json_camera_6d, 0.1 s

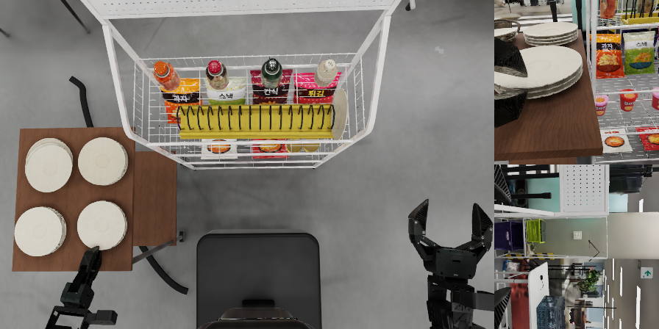R 426 61 715, 9 -99 10, 100 8 -5, 94. L -467 270 1067, 10 -77 63, -1 64 77, 15. Camera 1097, -4 -10 -99
{"right": {"position": [0.426, 0.061, 0.715], "rotation": [-0.037, -0.104, -0.994, 0.995, 0.084, -0.046], "gripper": 0.094}, "left": {"position": [-0.467, 0.270, 1.067], "rotation": [0.995, 0.088, -0.055, -0.014, 0.636, 0.772], "gripper": 0.015}}

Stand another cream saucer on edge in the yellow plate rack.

{"right": {"position": [0.426, 0.061, 0.715], "rotation": [-0.037, -0.104, -0.994, 0.995, 0.084, -0.046], "gripper": 0.094}, "left": {"position": [-0.466, 0.264, 1.066], "rotation": [0.995, 0.088, -0.056, -0.013, 0.636, 0.772], "gripper": 0.000}}
